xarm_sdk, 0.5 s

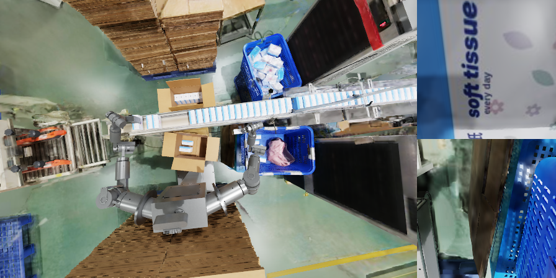R 425 -529 372, 2 2 -100, 0 -100 -2, 77. L 604 430 484, 0 1 -100, -3 -100 -1, 55. Camera 336 -214 1592, 4 -1 -100, -10 -99 0
right.set_servo_cartesian([424.7, -529.0, 371.9, -178.8, -1.0, 0.1])
right.set_gripper_position(678)
left.set_servo_cartesian([604.1, 430.3, 484.3, -179.7, -0.1, -1.8])
left.set_gripper_position(490)

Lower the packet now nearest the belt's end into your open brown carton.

right.set_servo_cartesian([424.7, -529.0, 372.0, -178.8, -1.0, 0.1])
right.set_gripper_position(679)
left.set_servo_cartesian([592.8, 366.7, 492.0, -179.7, -1.6, -14.2])
left.set_gripper_position(389)
